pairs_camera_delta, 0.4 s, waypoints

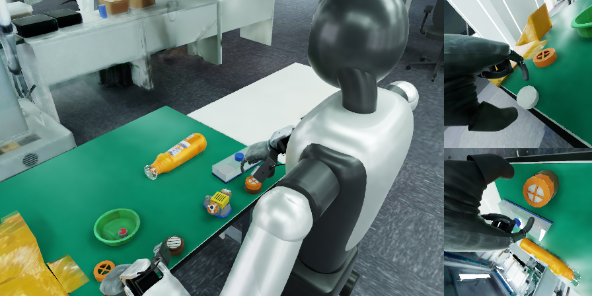R 123 96 1255, -2 79 61, -94 -22 26, 82, tips 36 85 126, 40 165 138, 23 110 67, 1 114 69, -21 114 67. L -241 382 937, 0 82 58, 97 15 -20, 57, tips 72 -100 127, 72 -142 140, 47 -101 73, 25 -111 71, 5 -114 70. Camera 886, 0 -81 -58

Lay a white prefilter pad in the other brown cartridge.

R: position x=+0 y=+0 z=+0 grip=+5 thumb thumb_x=+0 thumb_y=+0 thumb_z=+0 index index_x=+0 index_y=-1 index_z=+0 | L: position x=+1 y=+11 z=+10 rotation rx=-0.1 ry=+0.1 rz=-0.1 grip=-18 thumb thumb_x=+3 thumb_y=-7 thumb_z=-7 index index_x=-1 index_y=+5 index_z=-1
